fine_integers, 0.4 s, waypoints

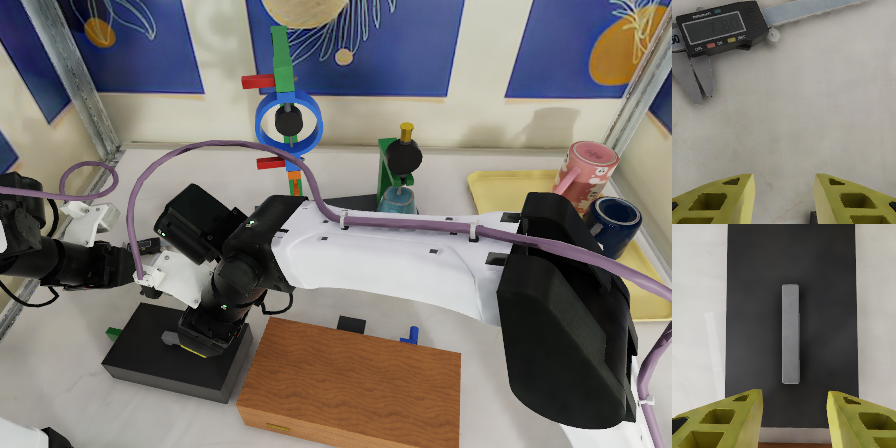R 208 187 108, 9 50 -86, 98 -18 0, 31. L 326 362 62, 48 -27 -84, -6 -96 27, 29. Camera -81 -9 606, 70 4 -71, 5 -100 -1
20777,18738,10768,-21029,-17611,-5755,3100,32564,36209,6243,27686,178,7180,2924

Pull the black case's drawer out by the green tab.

20687,18692,10644,-21025,-17659,-5690,3040,31124,36575,8283,28599,5931,7252,2762
